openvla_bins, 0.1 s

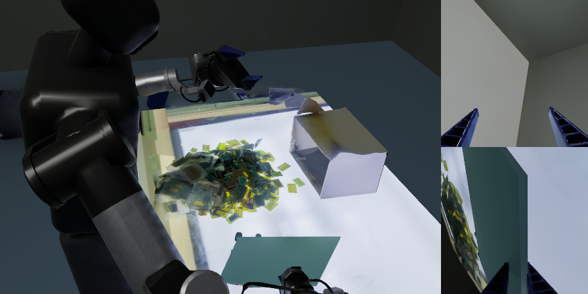R 150 330 985, -6 -3 100, -2 100 3, 19. L 77 -205 1028, 46 13 -88, 61 68 41, 75. Camera 895, 0 -79 -61

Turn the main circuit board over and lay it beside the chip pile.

128 130 129 128 128 128 40 128 128 128 128 128 128 186
